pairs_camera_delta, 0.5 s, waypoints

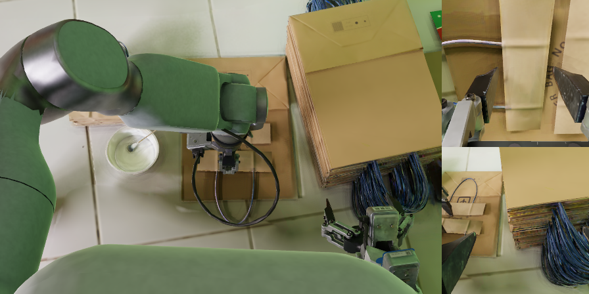R 231 85 991, -6 -59 80, 100 -10 0, 101. L 16 24 1209, 0 31 95, 1 -95 31, 53. Camera 1196, 0 -27 -96

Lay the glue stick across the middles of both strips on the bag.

L: position x=-58 y=-28 z=-68 rotation rx=+6.9 ry=+1.7 rz=-13.7 grip=-11
